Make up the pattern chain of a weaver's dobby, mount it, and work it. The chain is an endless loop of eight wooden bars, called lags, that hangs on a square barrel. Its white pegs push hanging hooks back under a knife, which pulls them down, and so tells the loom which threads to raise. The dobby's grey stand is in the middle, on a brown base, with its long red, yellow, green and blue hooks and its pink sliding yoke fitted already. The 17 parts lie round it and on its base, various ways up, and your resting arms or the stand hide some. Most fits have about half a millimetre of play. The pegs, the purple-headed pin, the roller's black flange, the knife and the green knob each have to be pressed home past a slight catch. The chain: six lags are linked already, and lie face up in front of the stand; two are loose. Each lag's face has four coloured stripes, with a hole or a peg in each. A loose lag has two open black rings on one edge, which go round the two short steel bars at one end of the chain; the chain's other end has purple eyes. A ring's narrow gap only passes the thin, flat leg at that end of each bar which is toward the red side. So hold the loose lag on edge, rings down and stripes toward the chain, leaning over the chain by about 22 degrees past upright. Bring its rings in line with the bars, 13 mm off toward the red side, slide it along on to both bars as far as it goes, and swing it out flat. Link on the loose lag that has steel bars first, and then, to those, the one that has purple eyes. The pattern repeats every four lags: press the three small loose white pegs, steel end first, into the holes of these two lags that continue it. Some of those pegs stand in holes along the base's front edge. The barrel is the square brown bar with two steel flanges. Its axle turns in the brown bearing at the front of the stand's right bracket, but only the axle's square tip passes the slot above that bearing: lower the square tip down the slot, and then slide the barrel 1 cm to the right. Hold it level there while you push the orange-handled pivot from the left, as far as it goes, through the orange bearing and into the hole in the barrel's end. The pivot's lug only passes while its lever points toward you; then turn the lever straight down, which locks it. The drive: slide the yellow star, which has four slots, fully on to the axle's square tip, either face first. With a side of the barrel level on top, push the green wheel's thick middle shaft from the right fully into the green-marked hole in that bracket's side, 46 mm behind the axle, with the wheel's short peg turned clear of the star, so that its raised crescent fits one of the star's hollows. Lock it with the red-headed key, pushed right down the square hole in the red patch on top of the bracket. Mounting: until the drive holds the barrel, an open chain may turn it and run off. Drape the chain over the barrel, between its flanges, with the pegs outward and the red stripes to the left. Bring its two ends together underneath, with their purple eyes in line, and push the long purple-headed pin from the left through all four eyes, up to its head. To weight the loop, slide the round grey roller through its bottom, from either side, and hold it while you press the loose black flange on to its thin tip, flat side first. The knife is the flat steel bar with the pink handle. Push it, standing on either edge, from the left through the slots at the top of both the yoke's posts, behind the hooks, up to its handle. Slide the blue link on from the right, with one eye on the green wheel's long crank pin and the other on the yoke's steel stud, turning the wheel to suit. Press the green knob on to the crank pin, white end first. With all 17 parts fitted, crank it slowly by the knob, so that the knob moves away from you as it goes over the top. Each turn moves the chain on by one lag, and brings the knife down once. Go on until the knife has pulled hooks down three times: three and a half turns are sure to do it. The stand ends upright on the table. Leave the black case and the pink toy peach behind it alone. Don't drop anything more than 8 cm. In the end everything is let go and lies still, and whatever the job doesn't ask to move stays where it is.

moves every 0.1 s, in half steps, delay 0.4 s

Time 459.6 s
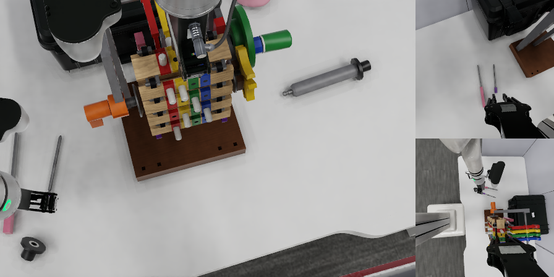C570 R494627323494599508473490596023e551546305 L441690299502598517600500491028e421586239

R501510496498500499490
R501510498
R501510498496500499490
R501510498
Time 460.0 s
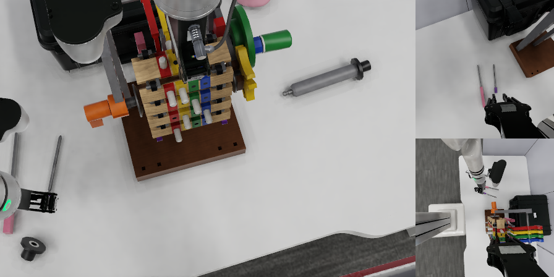C570 R494628323494600507472492596023e550547305 L441690299502598517600500491028e421586239

R501508496
R499508496
R499508498
R501510498496500499490
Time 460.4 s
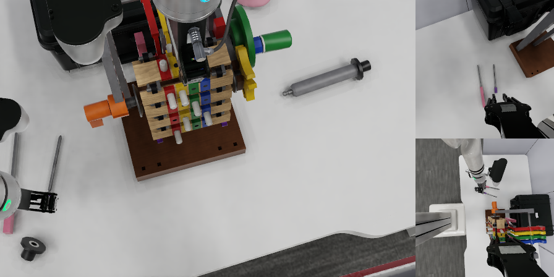C570 R494630323495600506473493596023e550548305 L441690299502598517600500491028e421586239

R502510499
R501508496
R499504496
R499504496
